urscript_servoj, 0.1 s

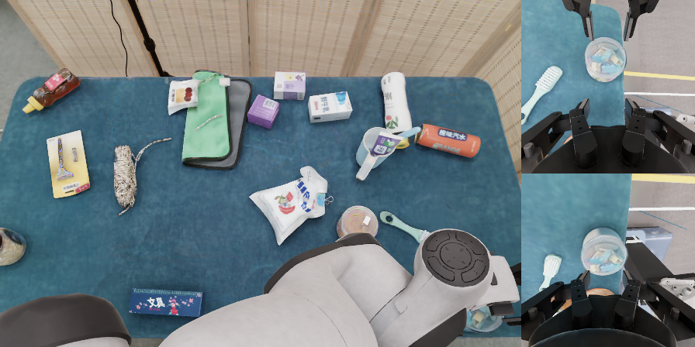R joints -5 -2 -47 -146 8 122 -10, 233 -508 132, -12 39 -91, -99 2 14, 52. L joints -41 28 -27 -116 -12 157 -9, 239 -378 135, -14 -37 -92, -99 1 14, 55. Camera 233 -33 834, 37 0 -93, -1 -100 0
servoj([-0.0886, -0.0353, -0.8251, -2.5543, 0.1386, 2.1294, -0.1778]) # right
rq_move(99) # right
servoj([-0.7089, 0.4943, -0.4704, -2.0165, -0.2065, 2.7399, -0.1590]) # left
rq_move(91) # left

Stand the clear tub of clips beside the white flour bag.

servoj([-0.1108, 0.1194, -0.8433, -2.4500, 0.1891, 2.1291, -0.2741]) # right
rq_move(89) # right
servoj([-0.7542, 0.6135, -0.4701, -1.9068, -0.2001, 2.7814, -0.1767]) # left
